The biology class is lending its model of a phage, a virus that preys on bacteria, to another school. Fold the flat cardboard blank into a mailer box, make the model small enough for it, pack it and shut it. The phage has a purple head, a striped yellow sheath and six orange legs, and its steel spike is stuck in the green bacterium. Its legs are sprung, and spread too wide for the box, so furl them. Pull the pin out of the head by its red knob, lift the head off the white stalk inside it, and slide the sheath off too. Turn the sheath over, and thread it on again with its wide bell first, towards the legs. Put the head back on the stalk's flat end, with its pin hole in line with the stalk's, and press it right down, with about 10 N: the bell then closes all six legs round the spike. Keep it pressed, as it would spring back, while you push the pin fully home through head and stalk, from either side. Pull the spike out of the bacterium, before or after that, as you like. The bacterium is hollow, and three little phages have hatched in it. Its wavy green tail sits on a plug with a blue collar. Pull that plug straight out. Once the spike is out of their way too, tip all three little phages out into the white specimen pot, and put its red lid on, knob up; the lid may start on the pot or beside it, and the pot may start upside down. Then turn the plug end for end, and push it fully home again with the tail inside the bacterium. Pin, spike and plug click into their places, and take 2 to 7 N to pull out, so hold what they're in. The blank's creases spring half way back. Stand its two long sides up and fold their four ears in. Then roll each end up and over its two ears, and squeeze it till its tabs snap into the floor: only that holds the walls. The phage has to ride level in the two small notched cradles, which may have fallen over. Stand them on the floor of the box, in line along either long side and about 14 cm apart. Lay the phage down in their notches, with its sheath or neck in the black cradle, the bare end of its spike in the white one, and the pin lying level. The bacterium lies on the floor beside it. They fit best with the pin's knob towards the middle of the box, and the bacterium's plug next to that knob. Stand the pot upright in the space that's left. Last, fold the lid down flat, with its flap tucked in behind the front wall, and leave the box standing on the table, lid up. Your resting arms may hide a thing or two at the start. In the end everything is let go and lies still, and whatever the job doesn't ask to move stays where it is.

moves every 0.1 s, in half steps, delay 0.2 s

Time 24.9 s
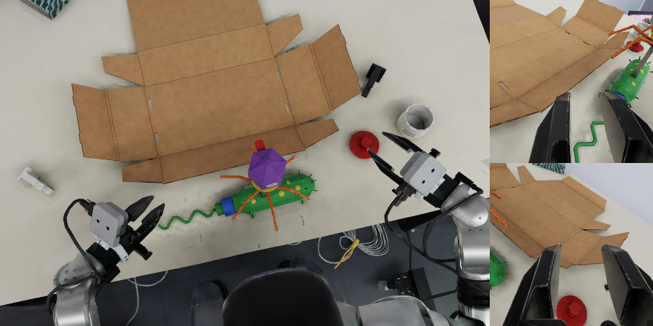C574 R544691312429520568558462572031e581696238 L460703291560529575580481443021e440701215

R410484481565458479500 L585420507503536505500
R412488482565458479500 L585426505501538502500
R418490481563458479500 L582428509503540505500
R422494482563458479500 L581430512503540505500
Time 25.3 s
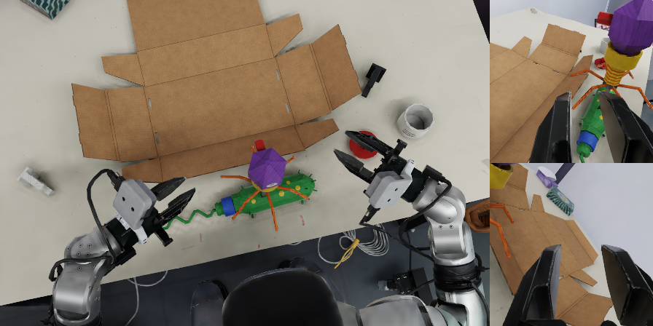C574 R529686310416504554535428560031e577701244 L475685294574525562566489425020e436696231

R430498484563460479500 L567450511503540505500
R436500486563460479500 L553470509503538505500
R452506488552464480500 L534486511503530503500
R466510489541470484500 L528484513505522503500
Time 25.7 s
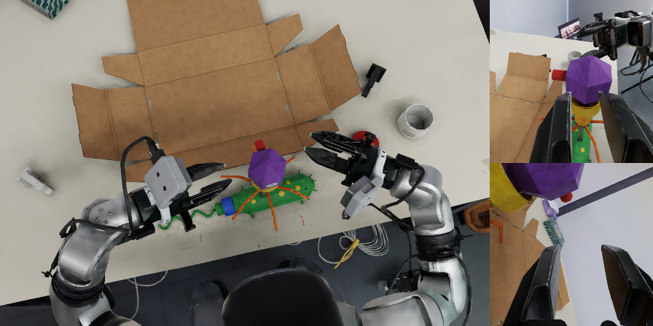C574 R516682309406497533514406532031e572703255 L490673295587525542544495410020e436687247

R478512490530478489500 L517488513506516501500
R481508493525482492500 L512488511506510501500
R485506494518486492500 L506492510
R487504495514488495500 L502492507
